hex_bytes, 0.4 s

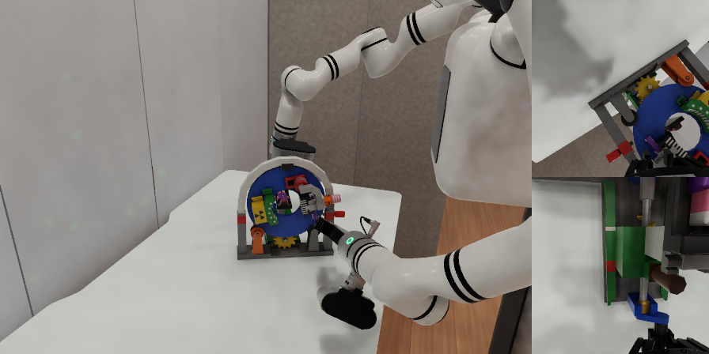R 12 462 1014, -18 96 20, -98 -17 -8, 13. L 122 394 739, -19 21 96, -86 -51 -6, 20. Camera 515, 0 37 93, 100 0 0

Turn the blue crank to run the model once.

7E873D78B800800800FFF800800800800800800B0F
